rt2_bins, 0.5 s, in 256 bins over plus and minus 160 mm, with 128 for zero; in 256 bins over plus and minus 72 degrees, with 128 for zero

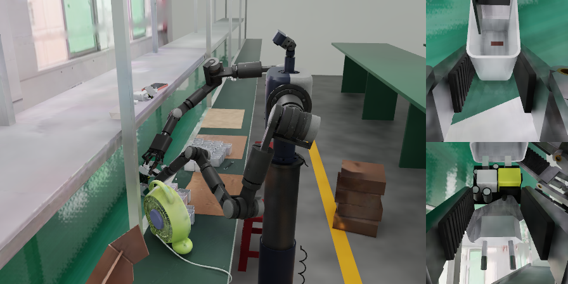R 625 88 117, 28 71 -64, -93 37 0, 41. L 614 112 29, 66 -26 -71, -37 -93 0, 30. Camera 84 1706 874, 13 -93 -34, -99 -14 0

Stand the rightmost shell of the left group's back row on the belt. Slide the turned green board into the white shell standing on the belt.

0 126 132 125 127 127 129 160 128 128 128 128 128 128 170
